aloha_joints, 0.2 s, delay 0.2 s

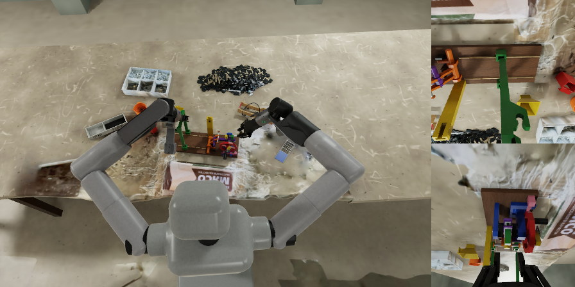R joints 124 51 -126 -87 -117 -25 -61, 473 -155 150, 11 57 -82, -99 17 -1, 25. L joints -109 37 89 -91 13 -45 -79, 520 110 213, 48 -8 -87, 17 99 0, 12. Camera -122 -22 1145, 48 -1 -88, -5 -100 -1
[-1.898, 0.647, 1.555, -1.585, 0.234, -0.784, -1.370, 0.17, 2.159, 0.897, -2.204, -1.514, -2.036, -0.441, -1.058, 0.35]

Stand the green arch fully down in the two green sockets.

[-1.887, 0.652, 1.553, -1.607, 0.260, -0.773, -1.354, 0.00, 2.160, 0.897, -2.204, -1.514, -2.036, -0.441, -1.058, 0.36]
